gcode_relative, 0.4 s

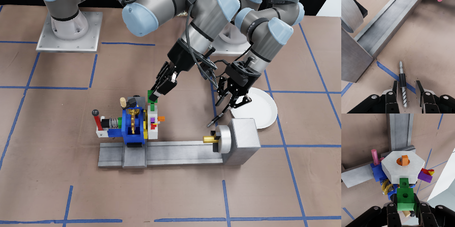R 480 6 212, 42 -57 -71, 87 2 49, 29. L 429 248 66, 37 -41 -84, -82 -57 -8, 32. Camera 869 17 792, -49 6 -87, 2 100 5

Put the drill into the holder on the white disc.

T1 G91 G1 X0.0 Y0.0 Z0.0 A0.0 B0.0 C0.0 S0.2
T2 G91 G1 X0.1 Y3.3 Z-2.8 A0.1 B1.7 C1.8 S31.0
